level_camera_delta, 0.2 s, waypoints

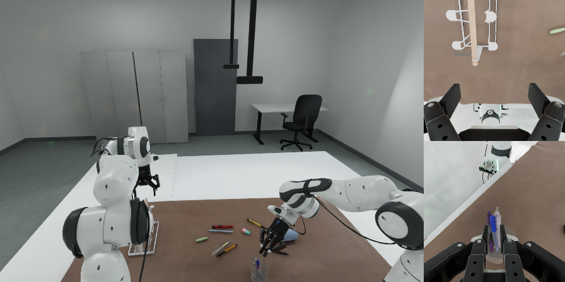R 231 821 740, -61 59 -52, -63 3 78, 19. L -324 639 903, 5 99 -15, 99 -3 13, 88. Camera 976, 0 36 93, 100 0 0

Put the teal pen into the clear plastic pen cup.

R519474527500508456499 L500500500500500500501
